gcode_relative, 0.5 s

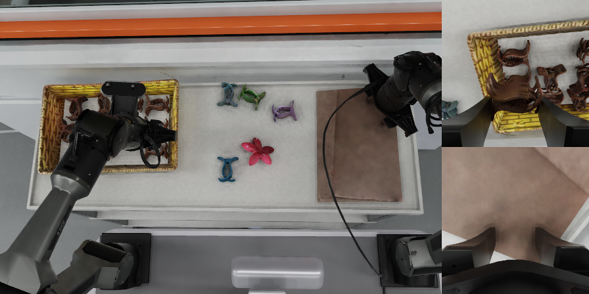R 311 -270 -59, 4 2 -100, 90 44 5, 51. L 248 225 46, 28 -2 -96, 10 99 1, 50. Camera 3 0 846, 25 8 -96, -2 -100 -9

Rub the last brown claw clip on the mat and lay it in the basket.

T1 G91 G1 X0.0 Y0.0 Z1.6 A0.0 B0.0 C0.0 S49.8
T2 G91 G1 X1.1 Y42.7 Z-51.1 A0.0 B2.6 C4.3 S7.6
